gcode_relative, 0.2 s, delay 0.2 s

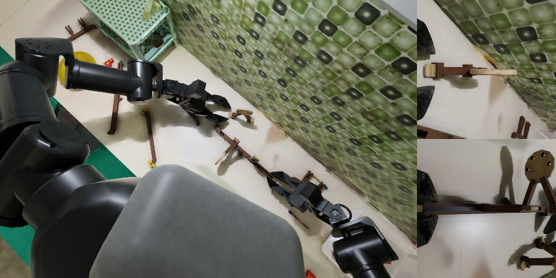R 308 -145 13, -1 71 -71, 100 0 -1, 16. L 380 137 23, 43 -75 -50, -87 -50 1, 40. Camera 160 37 851, 11 10 -99, 67 -74 0

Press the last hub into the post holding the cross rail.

T1 G91 G1 X0.0 Y0.0 Z0.0 A0.0 B0.0 C0.0 S0.0
T2 G91 G1 X2.6 Y-4.4 Z-2.1 A-0.1 B0.0 C-0.1 S39.4
